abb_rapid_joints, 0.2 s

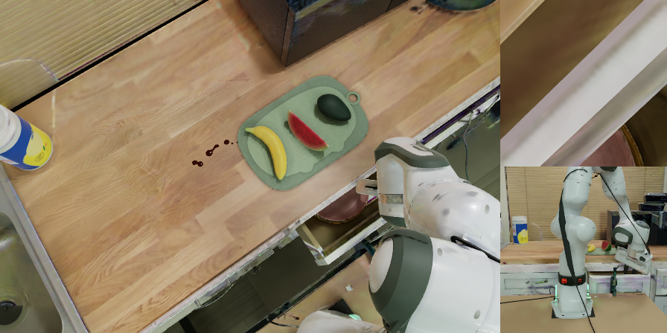R joints -60 8 5 -154 67 159 -30, 238 -319 -106, 37 7 -93, -62 -72 -30, 26. Camera 244 83 991, 21 -15 -97, -57 -82 0
MoveAbsJ [-59.7,7.8,4.9,-153.9,67.1,158.8,-30.2], vmax, fine, tool0;
g_MoveTo 26.4;

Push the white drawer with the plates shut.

MoveAbsJ [-60.0,6.8,5.2,-154.5,67.2,158.8,-30.3], vmax, fine, tool0;
g_MoveTo 26.8;
